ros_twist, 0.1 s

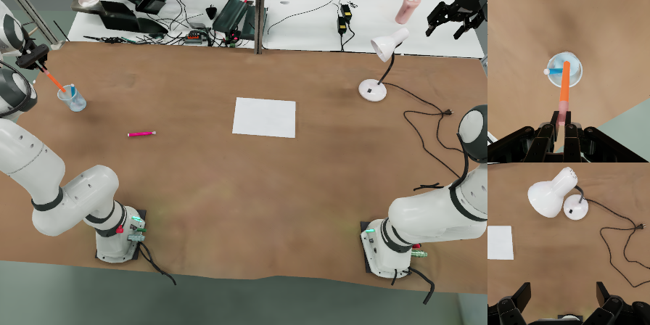R 552 -576 507, -2 6 -100, -1 -100 -6, 88. L 597 927 239, 9 13 -99, -81 58 0, 12. Camera -224 12 1169, 41 3 -91, 5 -100 -1

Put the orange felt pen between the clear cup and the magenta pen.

right_twist: {linear: {x: 0.000, y: 0.000, z: 0.000}, angular: {x: 0.00, y: 0.00, z: 0.00}}
right_gripper: {position: 0.088}
left_twist: {linear: {x: -0.035, y: -0.050, z: -0.029}, angular: {x: -0.20, y: 0.11, z: 0.23}}
left_gripper: {position: 0.002}
